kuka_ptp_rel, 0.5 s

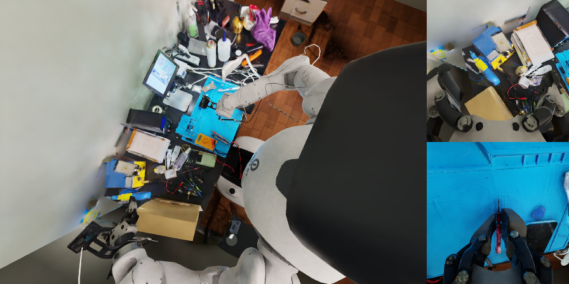R joints -60 -42 34 -109 -58 51 82, 333 -256 19, 22 -20 -96, 3 -98 21, 7. L joints 81 -50 -111 -125 35 -4 -75, 458 345 351, 78 -22 -58, -28 -96 -1, 120. Camera 236 33 895, 5 -10 -99, -90 -44 0

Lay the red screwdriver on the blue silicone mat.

R: PTP_REL {A1 -0.07, A2 -0.01, A3 0.37, A4 0.08, A5 0.32, A6 0.13, A7 -0.01}
R: GRIP(17.2)
